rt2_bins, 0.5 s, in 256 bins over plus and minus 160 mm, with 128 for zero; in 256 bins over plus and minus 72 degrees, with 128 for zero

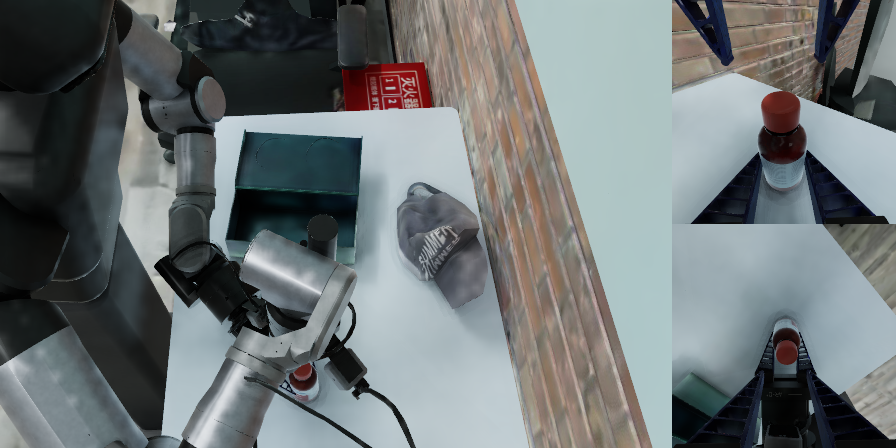R 300 -184 148, 0 0 -100, -75 -67 -1, 48. L 298 -185 42, 62 -74 -24, -76 -64 1, 46. Camera 338 -529 1057, 3 54 -84, 100 -5 0

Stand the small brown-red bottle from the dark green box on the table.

0 128 128 108 128 128 128 146 128 128 128 128 128 128 255
